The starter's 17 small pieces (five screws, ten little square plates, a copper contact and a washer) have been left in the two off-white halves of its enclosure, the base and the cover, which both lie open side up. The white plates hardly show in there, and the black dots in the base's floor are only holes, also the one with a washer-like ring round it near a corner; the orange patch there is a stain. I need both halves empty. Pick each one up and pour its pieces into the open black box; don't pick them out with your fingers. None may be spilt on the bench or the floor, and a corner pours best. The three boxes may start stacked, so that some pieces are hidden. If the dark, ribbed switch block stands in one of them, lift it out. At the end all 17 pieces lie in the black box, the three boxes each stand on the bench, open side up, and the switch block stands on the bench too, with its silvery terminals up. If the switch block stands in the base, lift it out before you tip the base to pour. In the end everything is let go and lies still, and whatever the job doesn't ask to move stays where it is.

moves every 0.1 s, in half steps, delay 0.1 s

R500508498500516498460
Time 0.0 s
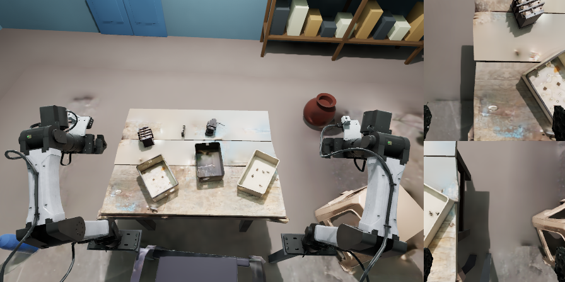C556 R607672355499587548600503498094 L386674360503589546600498498094

R499516496500534498460
R481524496503540495470
R470518494513544491490
R458516494521542492495
R457516499525542493500
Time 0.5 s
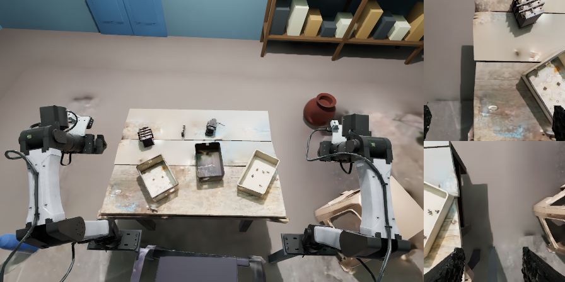C556 R599681353506590544599500487046 L386674360503589546600498498094

R456522503527542494500
R455524507529542494500
R455526507530542496500
R456524507532542497500
R479506508531536500500
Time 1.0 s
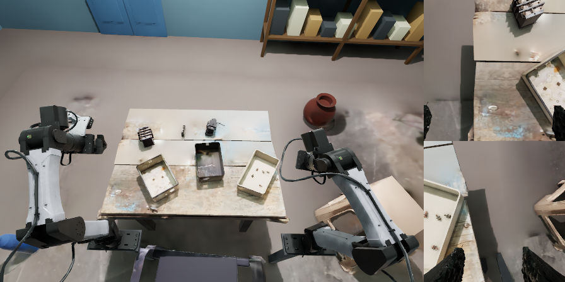C556 R585692351516586548597496474046 L386674360503589546600498498094

R479508506529534500500
R472514504529534502500
R476514501524526499500
R471522500522526499500
R467530501522526498500
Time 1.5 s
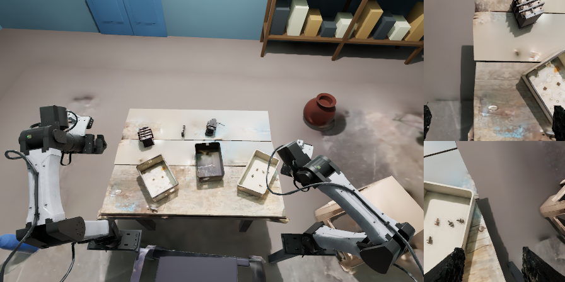C556 R577697350522581554593500463046 L386674360503589546600498498094

R471528500518520496500
R469534496518520496500
R468534494520520496500
R470528494517514494500
R474532493517516492500
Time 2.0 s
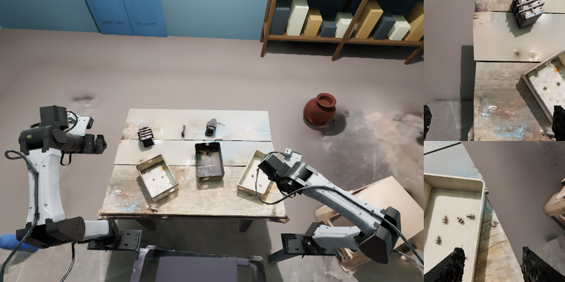C556 R567707347526578557591499459046 L386674360503589546600498498094

R478528494519516494500
R478532492517514492500
R491520496515512493500
R496512499515512493500
R498508498515510493500
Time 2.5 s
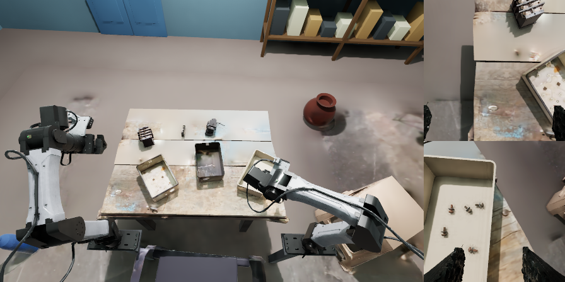C556 R561714345529575559589501455046 L386674360503589546600498498094

R497512496513508491500
R499510496513508491500
R502508498513508491500
R502506500512506489500
R504506499510506490500
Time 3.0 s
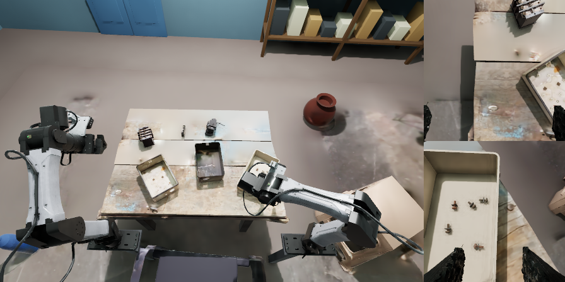C556 R558717343531574560588501452046 L386674360503589546600498498094

R504506499510504490500
R506502499510504490500
R510498500510504490500
R513494502508502490500
R515492503508502490500
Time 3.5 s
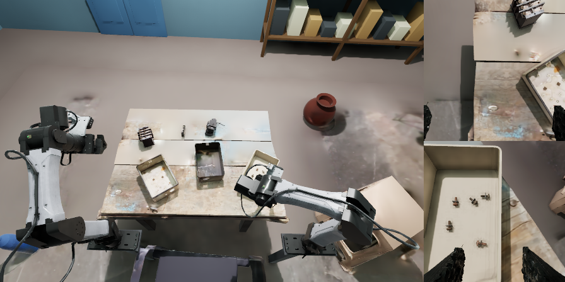C556 R556719343532573560587502451046 L386674360503589546600498498094

R515492503508502488500
R515492503508502488500
R513494502506500489500
R512496498502500491500
R512498498500500492500
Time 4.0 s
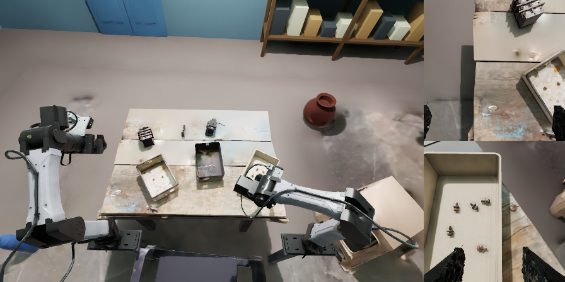C556 R557718344534570563587502451046 L386674360503589546600498498094

R509498496
R507500496
R504500497
hold
hold
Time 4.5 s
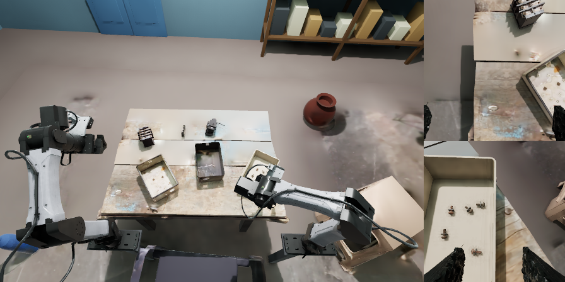C556 R558718343536569563587499451046 L386674360503589546600498498094

hold
hold
R506522511495494497500
R515544522492488491500
R520562539493492495500
R514560550499496504500
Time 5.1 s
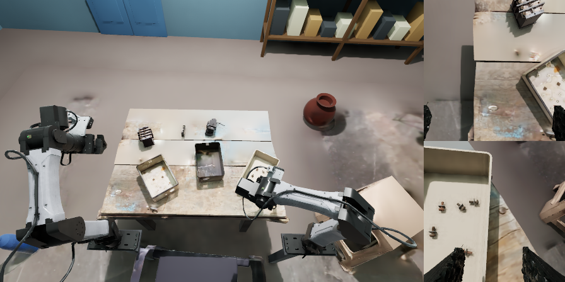C556 R562724344539569561588491453046 L386674360503589546600498498094

R503552555505500513500
R492544549506498517500
R487534546508498517500
R486528542506500517500
R487524535505500515500
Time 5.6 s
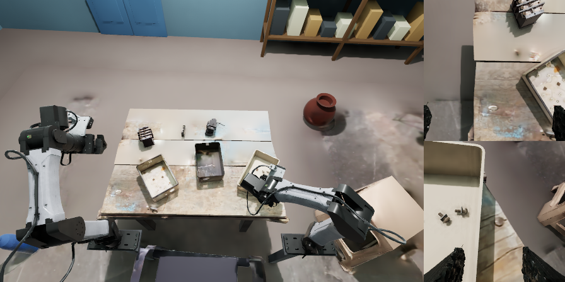C556 R566732350540568561587493452046 L386674360503589546600498498094

R488520531505500513500
R489520527503500514500
R491518526503500514500
R493516526503500514500
R493516526502500512500
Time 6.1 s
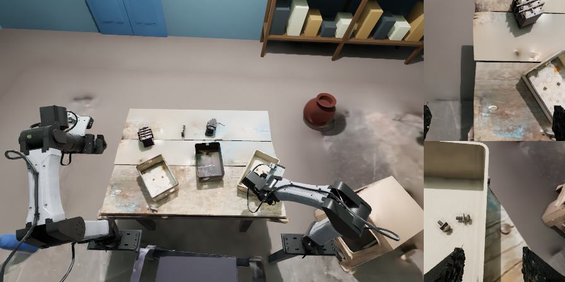C556 R567736353539568562587495451046 L386674360503589546600498498094

R488514523502500512500
R488510519502500512500
R487506515502498512500
R488504513502498512500
R488502513502500512500
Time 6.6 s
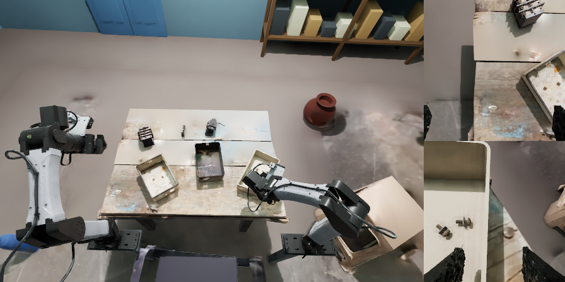C556 R567737354539568562587495451046 L386674360503589546600498498094

R488500513502500512500
R490500512502500510500
R491498508501500506500
R495498505
R496498503
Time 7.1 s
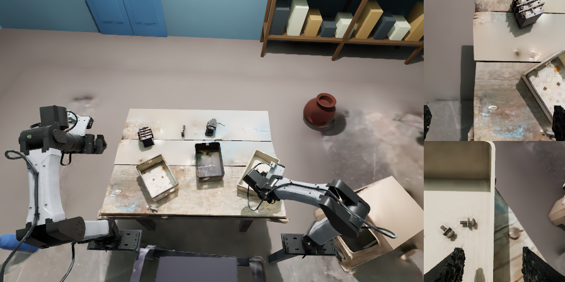C556 R566738355536570562587498451046 L386674360503589546600498498094

R498496502
R498496502
R498496502
R498496502
R498496502
R498496502
R498496502
R498496502
R498496502
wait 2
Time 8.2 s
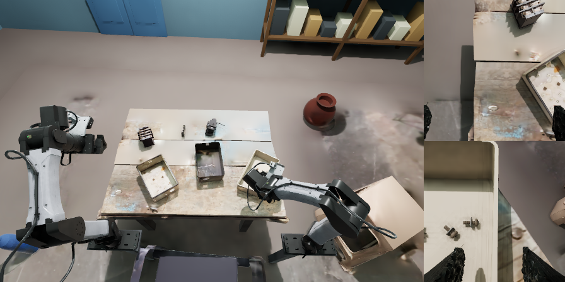C556 R566738356536570562587499451046 L386674360503589546600498498094

hold
hold
R500500500500500500460
R500500500500500500460
R500500500500500500475
hold
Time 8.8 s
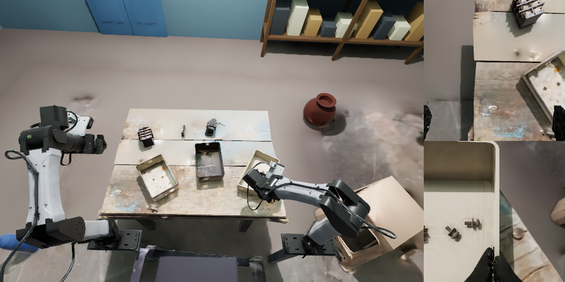C556 R565737356536570562587500451003 L386674360503589546600498498094

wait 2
R500486500
R500472500
R480440494493494506497
R461412490489488515497
R434394487486484529497
R416386491488484539497
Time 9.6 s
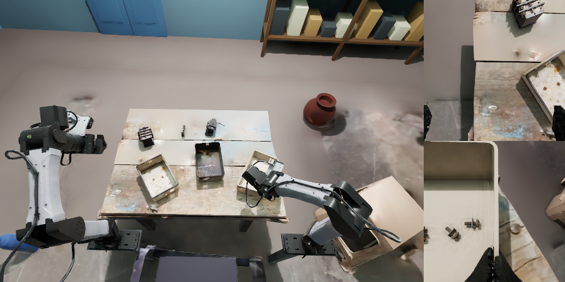C556 R562730354532576557589497454003 L386674360503589546600498498094

R406398491485484546497
R403412485481484547497
R409422484481486547497
R408426488483486546497
R407430495483488546497
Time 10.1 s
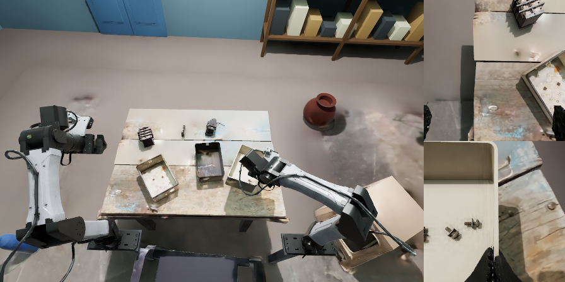C556 R547715354507587548591514460003 L386674360503589546600498498094

R404434499483490546497
R401442504483490546497
R401446506483490546497
R426458505487494537497
R448466507494498530497
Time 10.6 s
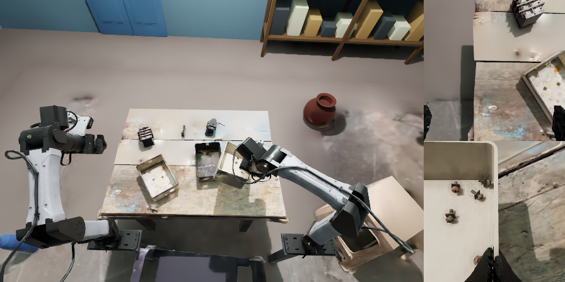C556 R532706353487592537589527464003 L386674360503589546600498498094

R466474505499500523497
R471476506502502518497
R471474510504502518497
R470472512506504519497
R472474514506502517497
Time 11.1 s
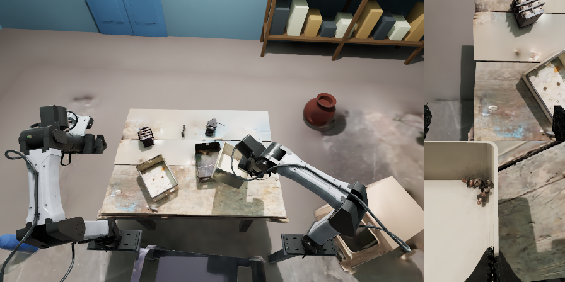C556 R531706352484593534588529463003 L386674360503589546600498498094

R476480513505502515497
R480484512506500511497
R486490511506500507497
R493492507505500503497
R497494505
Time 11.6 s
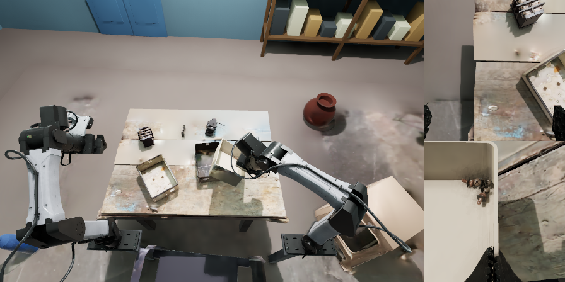C556 R528704354479591535586534463003 L386674360503589546600498498094

R498498502
hold
hold
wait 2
R480496490490496510497
R457492480482490522497
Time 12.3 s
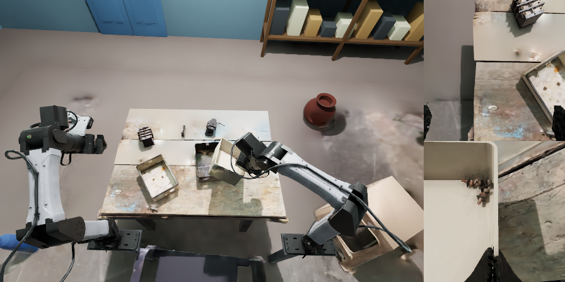C556 R528703354478591536586536463003 L386674360503589546600498498094

R433484481473488530497
R423482481468486535497
R418486486464486536497
R419490482463484536497
R419498482460484535497
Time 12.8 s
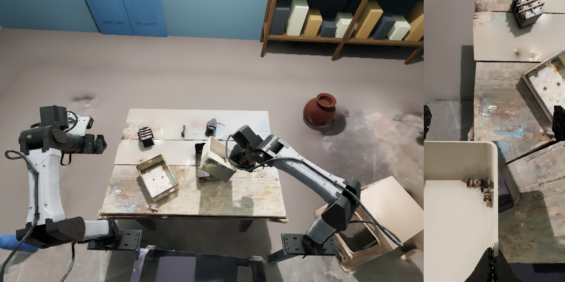C556 R514699354458588522580547463003 L386674360503589546600498498094

R419502482458482535497
R421506484459482537497
R423506485457482537497
R430506486457482539497
R432502489457480541497
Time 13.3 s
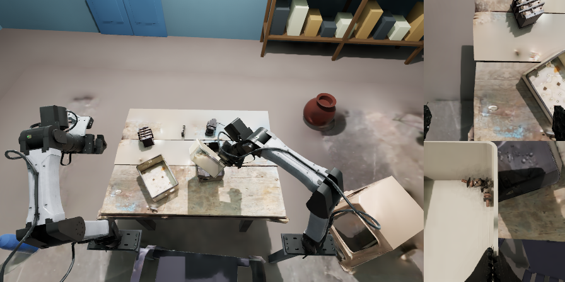C556 R501701355443582501573552456003 L386674360503589546600498498094

R445502491457480541497
R454500493455480542497
R468498494454482542497
R481496496454484542497
R493494495452484543497
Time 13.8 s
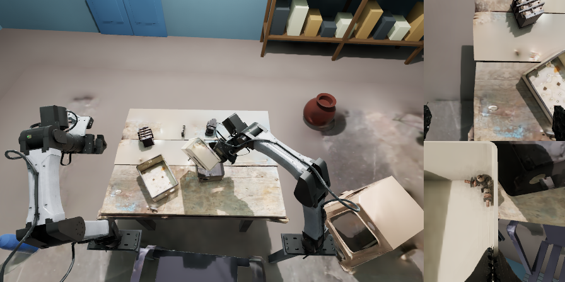C556 R495706359429569483565554447003 L386674360503589546600498498094

R501492494452486545497
R503490493450486545497
R506490491448486547497
R510500490448486545497
R512506489450488543497
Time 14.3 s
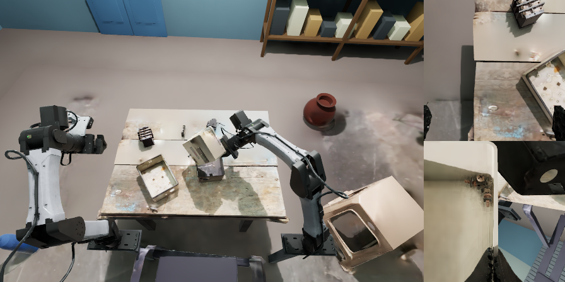C556 R497708366418550471555552435003 L386674360503589546600498498094

R509500482458488535497
R510500478460488533497
R511500475460488533497
R512500477459488531497
R514500477463490528497
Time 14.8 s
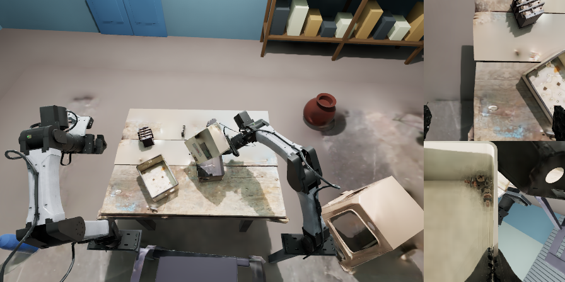C556 R499711369414537466549549429003 L386674360503589546600498498094

R514496477465490528497
R511490475465490530497
R511490475466490532497
R514492479464492532497
R514492479467492529497
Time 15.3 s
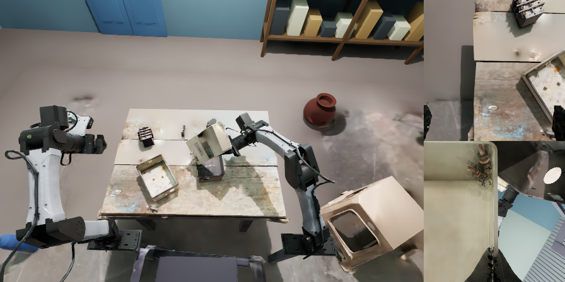C556 R500713371412529463547546425003 L386674360503589546600498498094

R511488475469492527497
R510490471470492523497
R508488470473492520497
R508490468473492518497
R508490468473492518497
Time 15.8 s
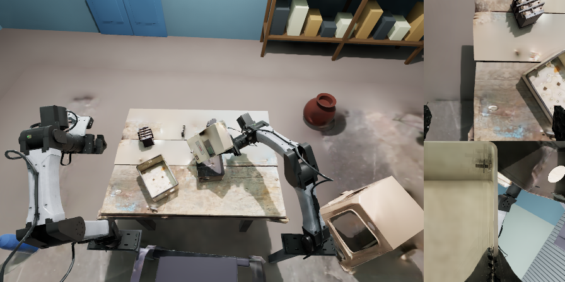C556 R501713372411525463545547424003 L386674360503589546600498498094

R508490468473492518497
R508490472475494515497
R507488476478494515497
R505484483484496513497
R502480489490496512497
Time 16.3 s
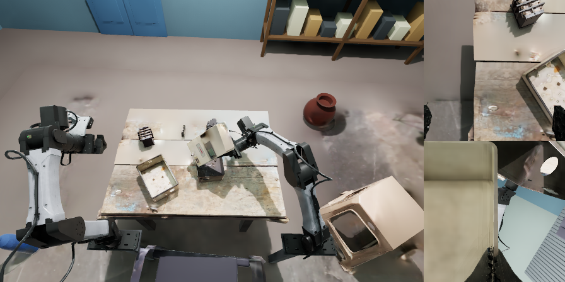C556 R502714368411518459545541421003 L386674360503589546600498498094

R501482494494498509497
R500484498497498507497
R500490500
R500494502
R499496504
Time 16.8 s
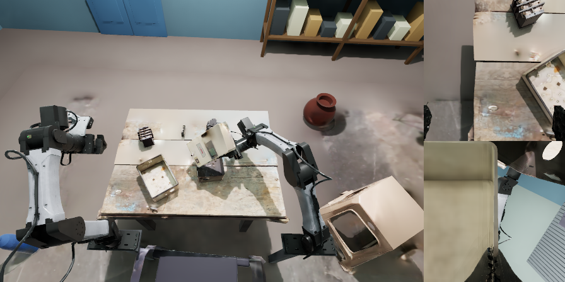C556 R502712367410513457544540420003 L386674360503589546600498498094

R497496505
R497496505
R498496502
hold
hold
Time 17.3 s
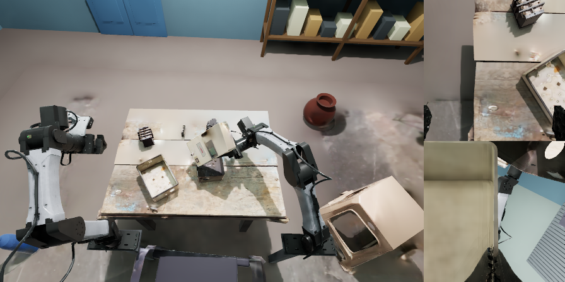C556 R502712368410512458544541420003 L386674360503589546600498498094

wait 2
R496502501511502485497
R494504501519504474497
R491484496530504465497
R488458490535504460497
R484426481546502464497
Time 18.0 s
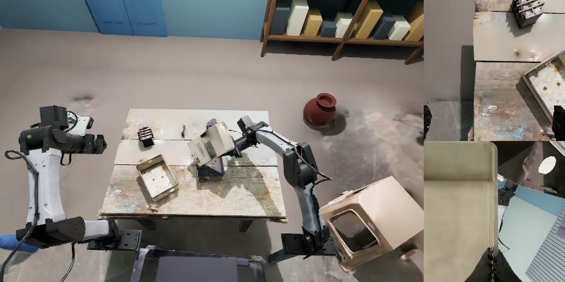C556 R502715370412527461547540422003 L386674360503589546600498498094

R479398468553500469497
R492390469558498472497
R508398478558500474497
R532422496558502474497
R548446504556504472497
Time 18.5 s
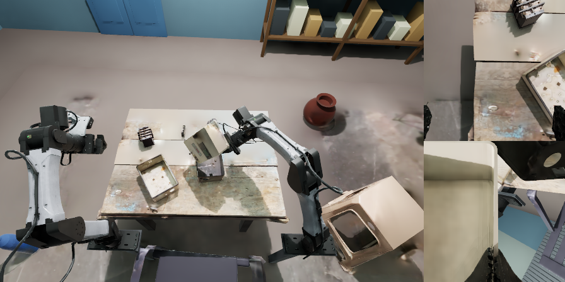C556 R500701366419551470557552436003 L386674360503589546600498498094

R560458514557506470497
R565458519559504470497
R571456528561504471497
R579456535562504473497
R585462544561504471497
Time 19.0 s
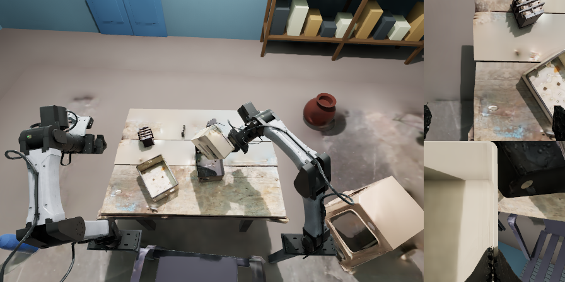C556 R509700368430569484567556451003 L386674360503589546600498498094

R587470547561504469497
R588486549558504466497
R590496549558504464497
R590506553556504462497
R589506563558504464497
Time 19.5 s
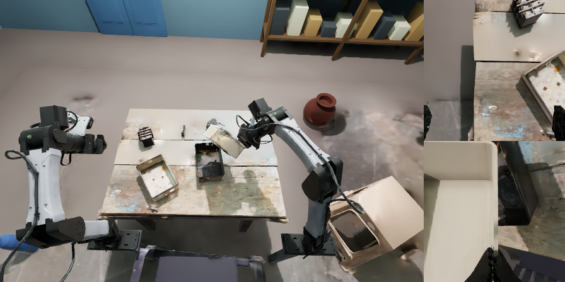C556 R524701374443582501577554466003 L386674360503589546600498498094

R585504574562504463497
R584502579564504462497
R582500583566504462497
R583496585566504462497
R584494589568504462497
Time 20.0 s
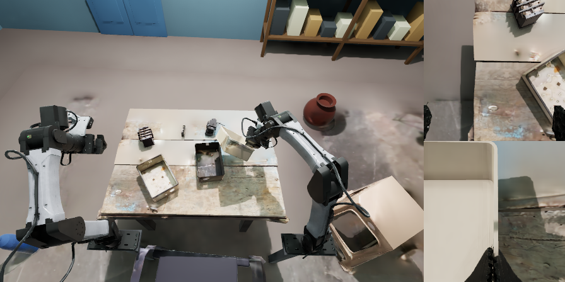C556 R537711382460590516588543481003 L386674360503589546600498498094

R584492593568504462497
R585490595567504460497
R586486599567506460497
R584484599569506459497
R586480599571508459497
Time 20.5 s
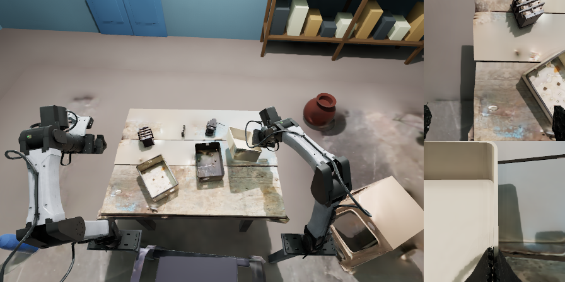C556 R549721392476591533596527495003 L386674360503589546600498498094

R584478599571508459497
R584472601573510458497
R581476604572512463497
R574478601571514467497
R559468588563518477497
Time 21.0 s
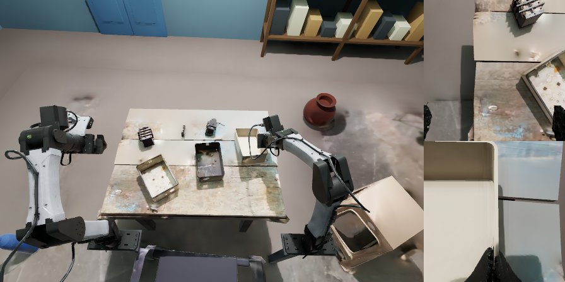C556 R560731401490585551599508507003 L386674360503589546600498498094

R544476575554520485497
R534486565545520491497
R532498555540522494497
R532504548533522493497
R533500542529524494497
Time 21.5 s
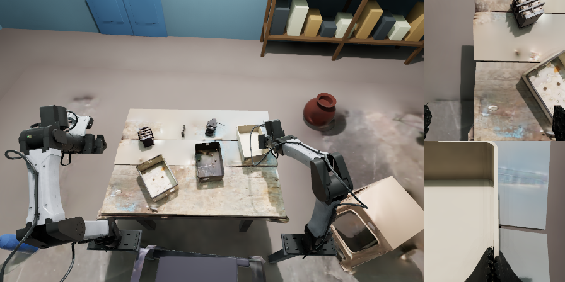C556 R562735406491578562599504509003 L386674360503589546600498498094

R534500536525524493497
R537502529523524493497
R537502523521524494497
R537508521519524492497
R537512519517524492497
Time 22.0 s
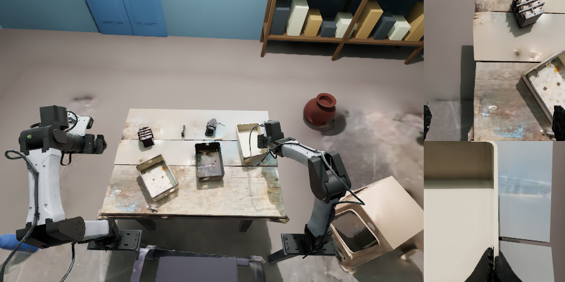C556 R561736408490575565599505509003 L386674360503589546600498498094

R538516517517524492497
R540516514515524493497
R539514510513524491497
R539512510511524492497
R538512508511524492497
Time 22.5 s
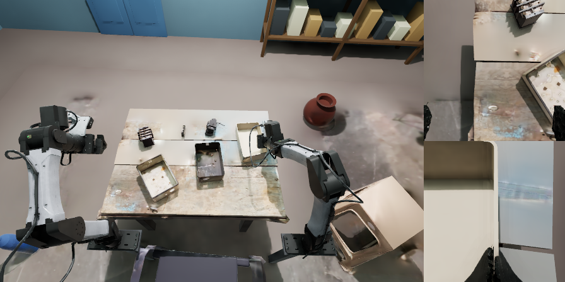C556 R561737410490574567599505510003 L386674360503589546600498498094

R540512508511524492497
R540510508511524492497
R538510506509524492497
R536508505506522491497
R533504503502518491497
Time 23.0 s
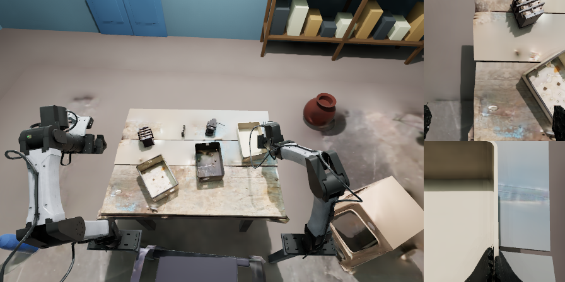C556 R562738411493571570600505506003 L386674360503589546600498498094

R527502501502514491497
R522504499500510492497
R516504499500506492497
R512504498499504494497
R510504498
